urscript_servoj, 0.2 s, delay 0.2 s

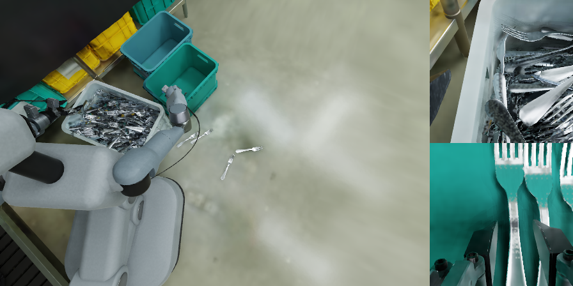R joints -7 74 -69 34 48 -27 -21, 613 -158 36, 27 14 -95, 79 -60 14, 30. L joints 105 -46 -57 -126 -45 36 7, 415 339 374, 78 -20 -60, -24 -97 1, 101. Camera -36 -482 1365, 25 1 -97, 5 -100 0
servoj([-0.1234, 1.2872, -1.1986, 0.5972, 0.8382, -0.4742, -0.3584]) # right
rq_move(180) # right
servoj([1.8314, -0.8067, -0.9924, -2.1923, -0.7932, 0.6335, 0.1254]) # left
rq_move(0) # left

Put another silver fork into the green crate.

servoj([-0.0489, 1.0774, -1.1414, 0.9581, 0.8896, -0.5867, -0.2778]) # right
rq_move(178) # right
